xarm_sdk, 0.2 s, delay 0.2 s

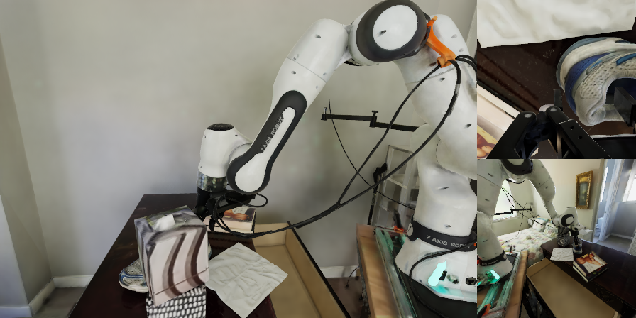R 616 108 91, 19 -6 -98, 44 90 3, 57. Camera 294 672 513, 34 -90 -27, -93 -36 4
arm.set_servo_cartesian([616.3, 107.5, 91.0, 178.4, 11.6, 153.3])
arm.set_gripper_position(548)

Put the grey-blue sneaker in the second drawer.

arm.set_servo_cartesian([616.7, 106.1, 83.0, 177.9, 11.9, 153.4])
arm.set_gripper_position(555)
